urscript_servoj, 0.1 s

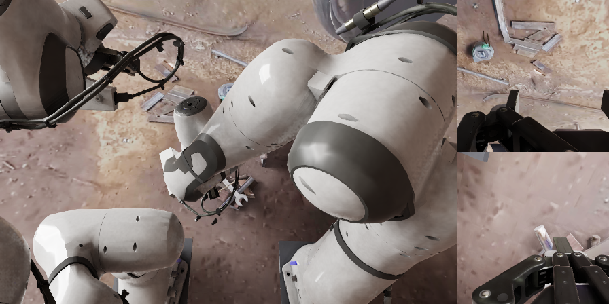R joints 49 4 4 -156 12 149 111, 198 72 96, -20 -7 -98, 92 33 -21, 3. L joints 2 -64 8 -161 3 125 7, 343 269 443, 47 -1 -88, 3 100 0, 89. Camera -114 -2 969, 45 3 -89, 3 -100 -2
servoj([0.8569, 0.0644, 0.0728, -2.7181, 0.2128, 2.5923, 1.9443]) # right
rq_move(248) # right
servoj([0.0390, -1.1171, 0.1362, -2.8132, 0.0560, 2.1852, 0.1192]) # left
rq_move(0) # left

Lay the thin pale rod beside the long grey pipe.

servoj([0.8502, 0.0517, 0.0627, -2.7205, 0.2184, 2.5869, 1.9373]) # right
rq_move(255) # right
